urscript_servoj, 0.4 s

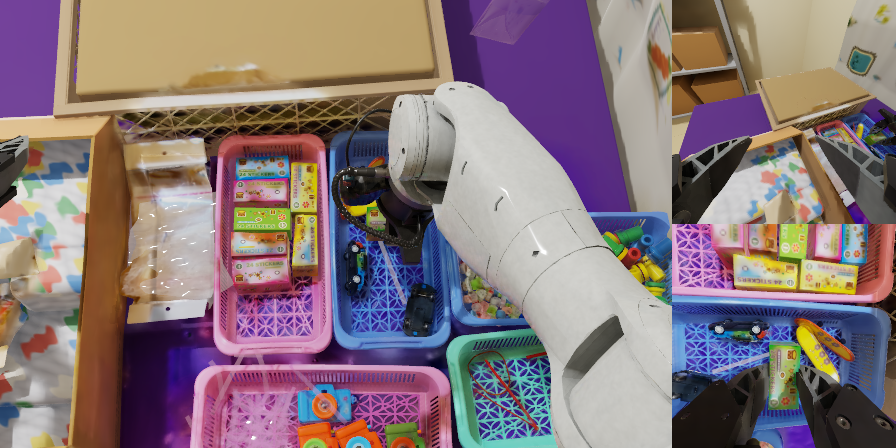R joints -43 -79 30 -43 -25 17 58, 505 -86 40, 11 15 -98, 99 6 12, 27. L joints 91 -82 -117 -116 26 52 -61, 462 309 288, 78 -21 -59, -24 -97 2, 79. Camera 95 -35 948, 41 2 -91, 5 -100 0
servoj([-0.7553, -1.3826, 0.5240, -0.7478, -0.4410, 0.2912, 1.0175]) # right
rq_move(166) # right
servoj([1.5876, -1.4387, -2.0342, -2.0307, 0.4561, 0.9118, -1.0593]) # left
rq_move(0) # left

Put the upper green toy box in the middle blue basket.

servoj([-0.7496, -1.4163, 0.5202, -0.6781, -0.4413, 0.2678, 0.9990]) # right
rq_move(112) # right
